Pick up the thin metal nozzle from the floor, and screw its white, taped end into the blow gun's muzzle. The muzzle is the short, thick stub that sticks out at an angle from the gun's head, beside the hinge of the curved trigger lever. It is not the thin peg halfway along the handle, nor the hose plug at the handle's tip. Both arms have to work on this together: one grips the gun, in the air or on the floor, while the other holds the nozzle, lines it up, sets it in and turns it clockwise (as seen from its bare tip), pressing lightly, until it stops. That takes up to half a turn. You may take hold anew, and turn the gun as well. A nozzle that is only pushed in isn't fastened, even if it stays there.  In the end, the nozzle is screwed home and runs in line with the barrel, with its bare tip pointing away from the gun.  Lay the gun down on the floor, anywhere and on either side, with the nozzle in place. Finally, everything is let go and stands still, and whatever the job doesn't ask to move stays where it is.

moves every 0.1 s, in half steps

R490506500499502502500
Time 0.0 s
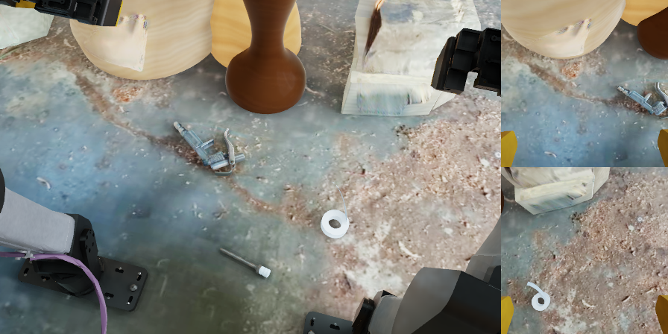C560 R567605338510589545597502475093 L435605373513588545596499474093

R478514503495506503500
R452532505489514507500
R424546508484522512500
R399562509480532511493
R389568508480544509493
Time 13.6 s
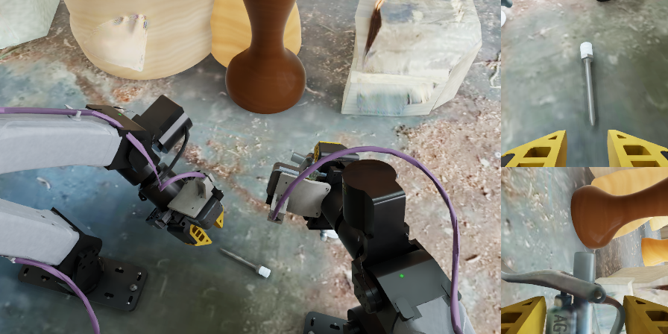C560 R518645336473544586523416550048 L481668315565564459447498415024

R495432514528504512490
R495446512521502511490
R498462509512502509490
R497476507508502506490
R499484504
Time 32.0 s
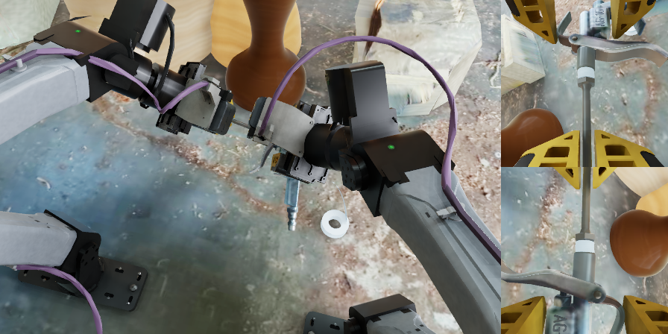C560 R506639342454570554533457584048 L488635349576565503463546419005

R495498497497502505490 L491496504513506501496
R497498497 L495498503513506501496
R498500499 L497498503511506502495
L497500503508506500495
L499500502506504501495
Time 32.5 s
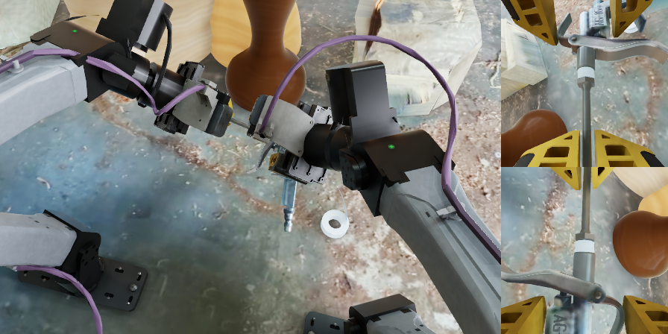C560 R505638342452570553535460584048 L487635350576565503461550422006

hold
hold
hold
R505500503
R505500503 L499502502498498500514
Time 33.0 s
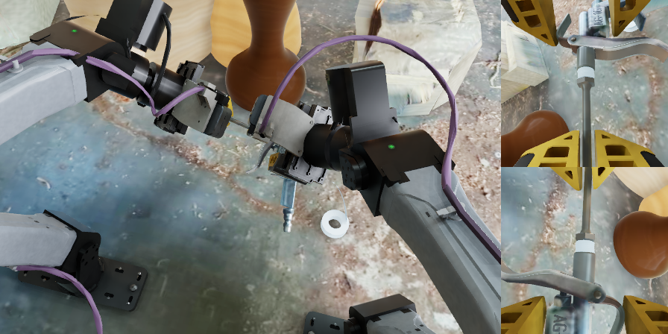C560 R505638341452569553536460584048 L487635350576565503460551424007

R505500503 L499502502498498500509
R504500501 L498502500496496501506
R504502501 L498502500492494500500
R504502501 L500502500492492500500
L500502500492494500500
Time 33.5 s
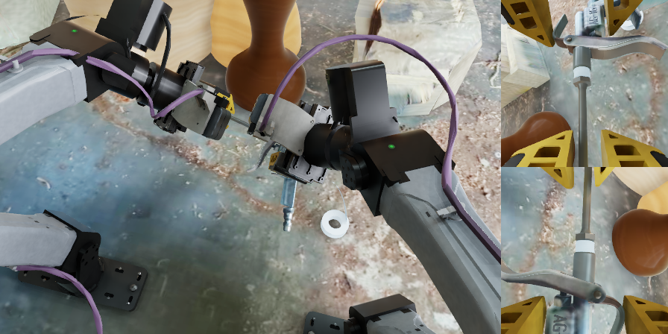C560 R506638342453570554537460584048 L487635350576565503459553426014

L499502502494494499500
L500500502496496501512
L500500500496496501512
L500500502498498500507
hold
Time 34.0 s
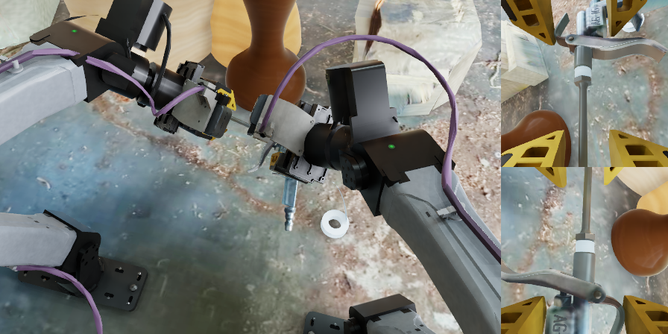C560 R506638342453570554536459584048 L487635350576565503460550423026

hold
hold
L494496501
L488492501
L472482505500498502500
L460470505500496502500
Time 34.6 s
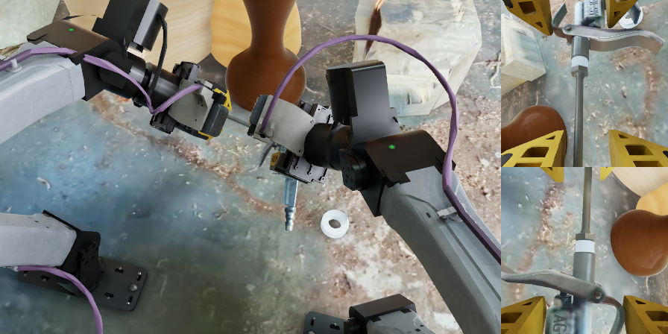C560 R506638342453570554535458584048 L484636350575566504462548421026

R500514500492502502490 L451454512497488503508
R500524502486504503490 L448442514492482502508
R499554506471510507490 L448442523482468504508
R498584509456516513490 L449450527473456508505
R498612511440526516490 L450458532467444510507
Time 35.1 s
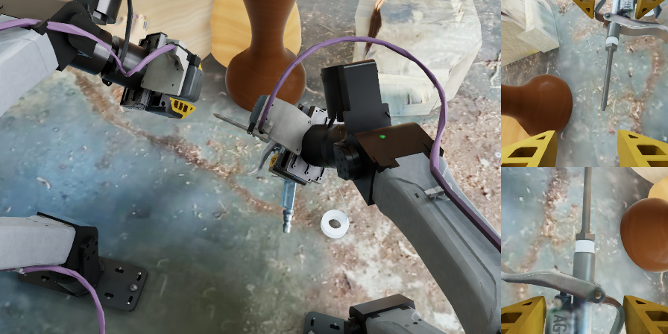C560 R506645343455575548539468586048 L474626356571569514478542412038

R498624509433530520490 L446466540462434513500
R497626503439530521490 L446476542462432513505
R495620497447526519490 L450480541463436511500
R494602491465518517490 L460488530471448509500
R493592487474512512490 L469490524479460507500
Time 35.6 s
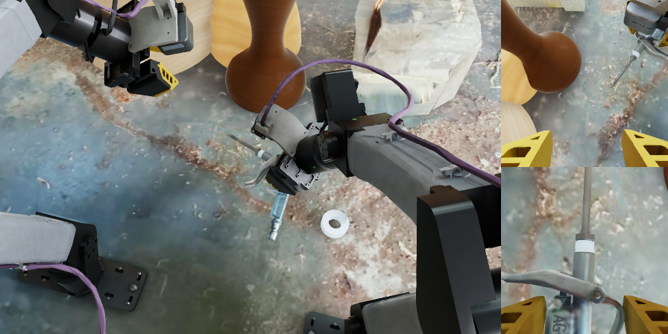C560 R507666346456584532552495585048 L467621363561576525510524403044

R494574485482508510490 L479496515487476505500
R494560485486506510490 L486496511493486504500
R494544485488504509490 L490496509497492503500
R496536482485504508490 L494494510499494504500
R497532478483504508490 L494492510
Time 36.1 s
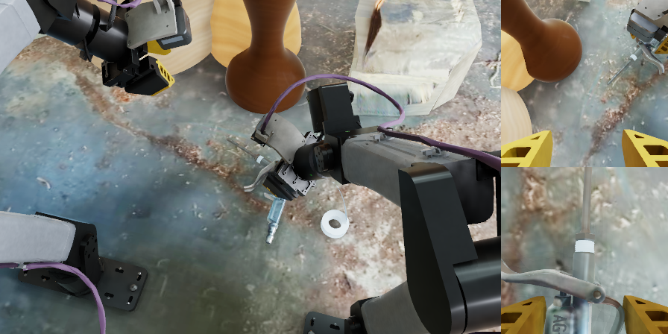C560 R506672347455583534554495584048 L465622363558578525517519403044

R498530474483504506490 L494492510
R499530471481502507490 L497494507
R499532469481502505490 L499498504
R499530469481502505490
R499528471482502504490
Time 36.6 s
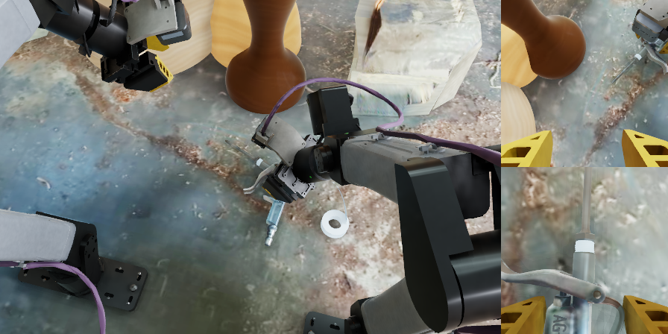C560 R506674346454583531555499584048 L464621364556578526518520404044

R499516480486502503490
R501508487492502502490
R500504492
R502504491
R502504491
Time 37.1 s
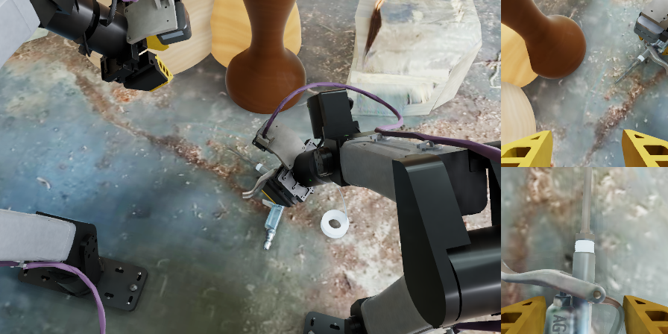C560 R506675345453583529555502583048 L464621364556579526518520404044

R503504493
R501502496
hold
hold
hold
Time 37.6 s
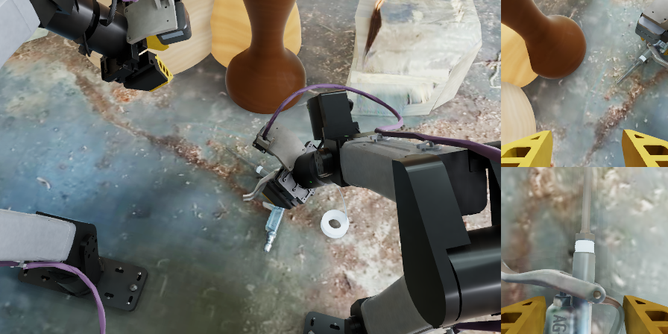C560 R506676344453584528556503583048 L464621364556579526518520404044

R500500502500500500514
R500500502500500500507
R500500502500500500505
hold
hold
